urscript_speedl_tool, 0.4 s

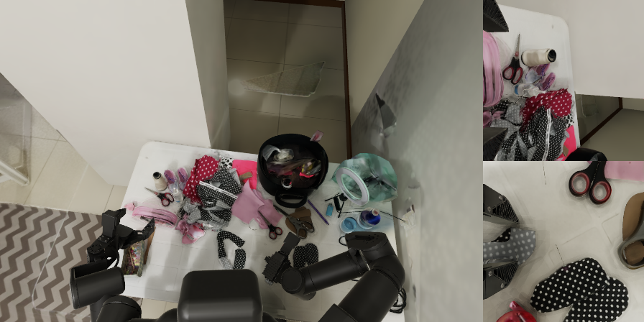R 152 1252 189, 12 98 17, 82 0 -57, 48. L -357 1034 341, 26 57 78, 95 1 -32, 108. Camera 1269, 0 88 47, 100 0 0

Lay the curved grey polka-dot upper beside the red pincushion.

speedl(in_tool([0.002, -0.001, -0.004, 0.01, 0.01, 0.01]), a=5) # right
rq_move(98) # right
speedl(in_tool([0.000, 0.000, 0.000, 0.00, 0.00, 0.00]), a=5) # left
rq_move(0) # left
